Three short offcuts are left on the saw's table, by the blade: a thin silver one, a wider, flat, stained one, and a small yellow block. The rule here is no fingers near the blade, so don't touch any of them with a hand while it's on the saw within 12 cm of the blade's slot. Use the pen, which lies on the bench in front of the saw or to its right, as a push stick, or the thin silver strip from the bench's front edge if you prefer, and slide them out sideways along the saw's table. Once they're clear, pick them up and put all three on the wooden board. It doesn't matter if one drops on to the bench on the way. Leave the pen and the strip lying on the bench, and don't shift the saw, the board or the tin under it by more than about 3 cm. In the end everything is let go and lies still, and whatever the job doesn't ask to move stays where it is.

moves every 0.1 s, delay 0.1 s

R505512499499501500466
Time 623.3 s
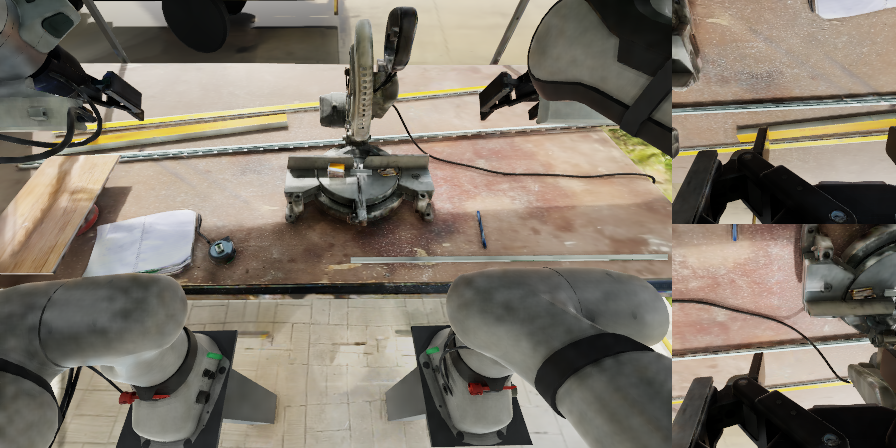C553 R583578371498589546400499498088e575534222 L404575368498587549400500496088e425535218

R510525497497501500466
R515537496496502500467
R520543497496503499484
R523545498496503498500
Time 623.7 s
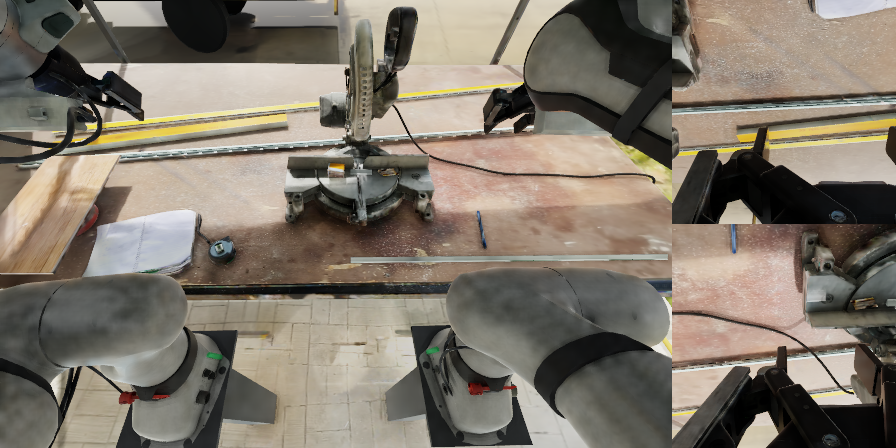C553 R585586369497591542400497500054e575534222 L404575368498587549400500496088e425535218

R524545498496502498500
R524545498496502498500
R524545498496502498500
R523545498496502498500
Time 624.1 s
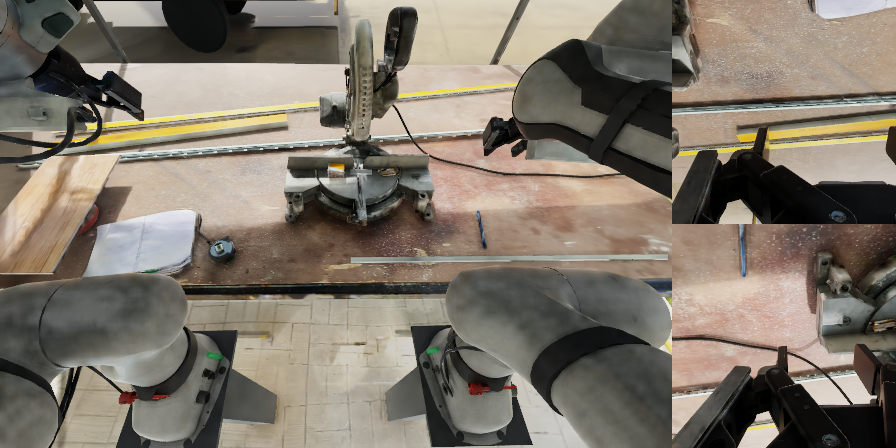C553 R590598368498592539400497503054e573531224 L404575368498587549400500496088e425535218

R523545497496501498500
R524545497495501498500
R524545497495501498500
R524545497495502498500
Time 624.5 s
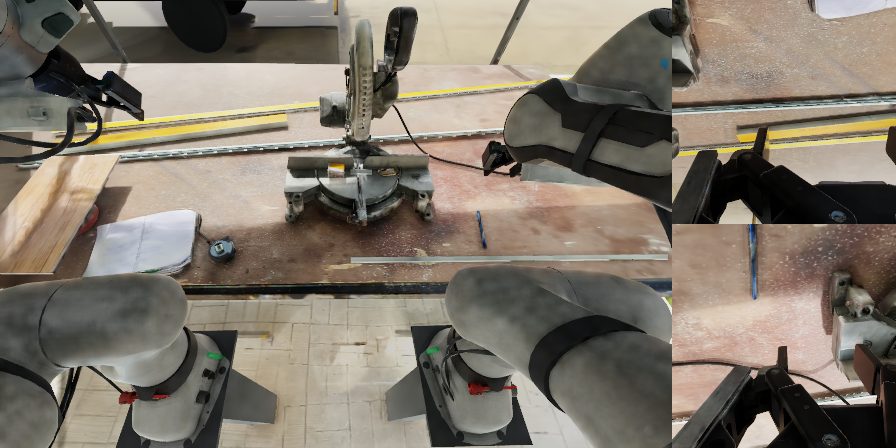C553 R596613366499594534400497506054e572526231 L404575368498587549400500496088e425535218

R524546497495502498500
R524546497495502498500
R524547497495501498500
R523547497495501498500
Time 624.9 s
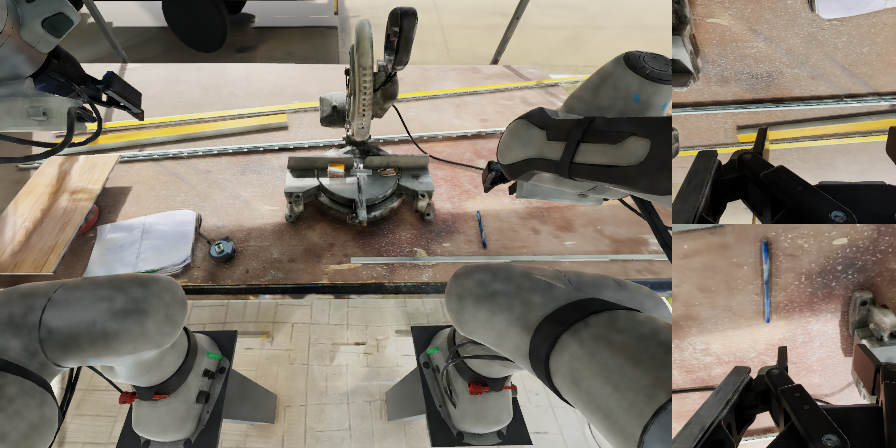C553 R601626365500596529400497510054e573519241 L404575368498587549400500496088e425535218

R523548496495501498500
R522548496494501498500
R521549496494501498500
R519550497495500498500
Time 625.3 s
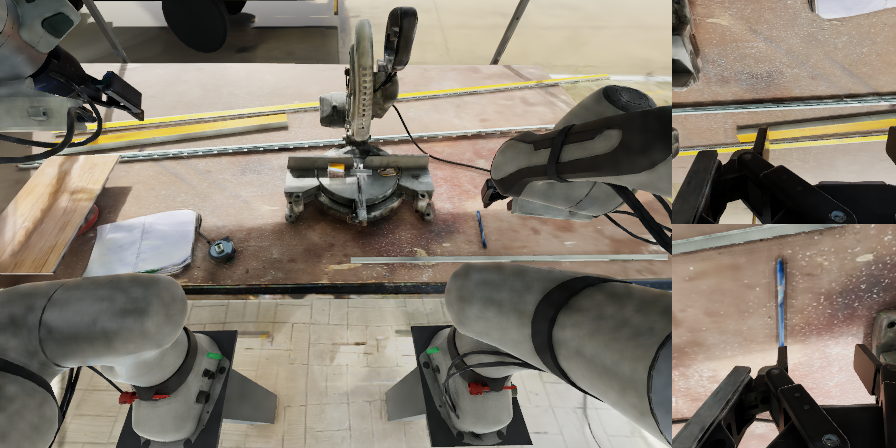C553 R605639364501597525401498512054e576512256 L404575368498587549400500496088e425535218

R518550498497499498500
R513537499498499498500
R509534500
R506529502
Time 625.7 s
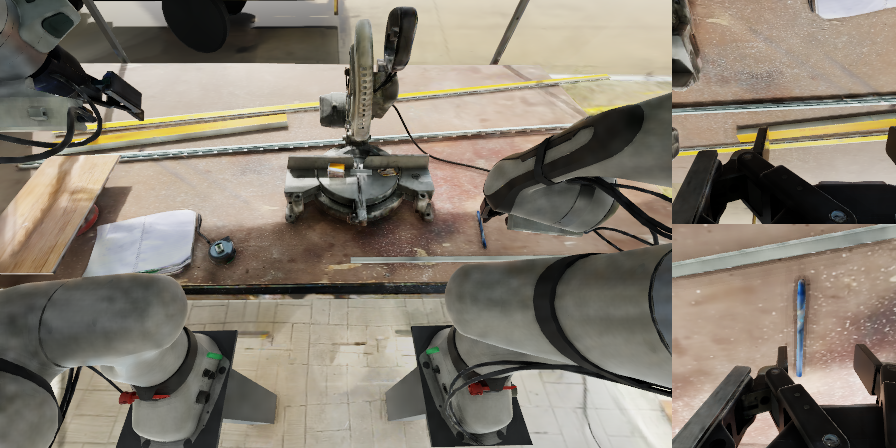C553 R609651362502597522401499513054e580508272 L404575368498587549400500496088e425535218

R505526504
R504520504
R504518504
R505515504
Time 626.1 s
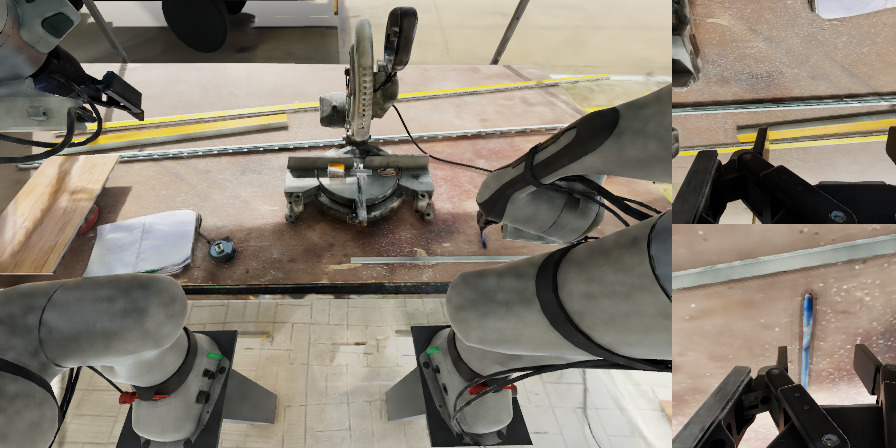C553 R610659362502598522401499512054e584508283 L404575368498587549400500496088e425535218

R505514505
R505512504
R504511505
R505510504
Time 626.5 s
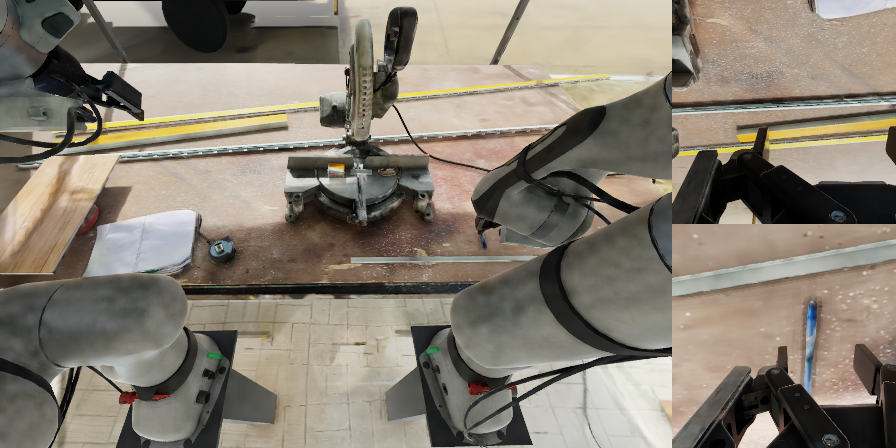C553 R610662362501598522401499512054e587509290 L404575368498587549400500496088e425535218

R505510504
R505508504
R504505504
R504502504
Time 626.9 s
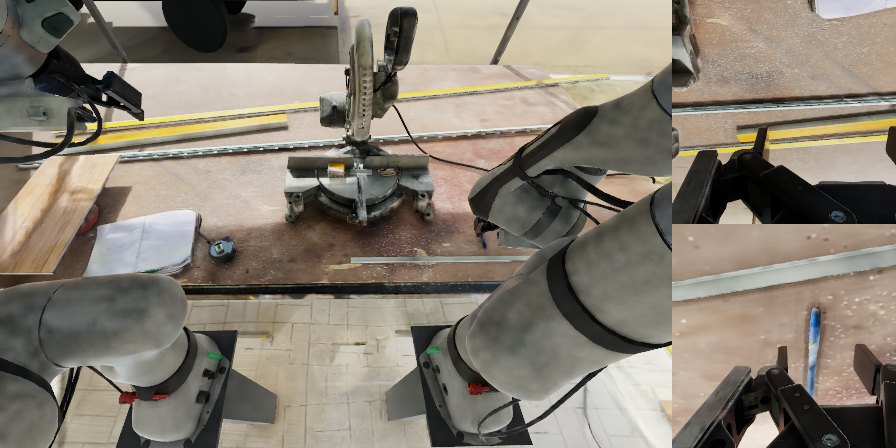C553 R610665362501598522401498512054e589510294 L404575368498587549400500496088e425535218

R505500503
R506499502
R505499502
R505499502
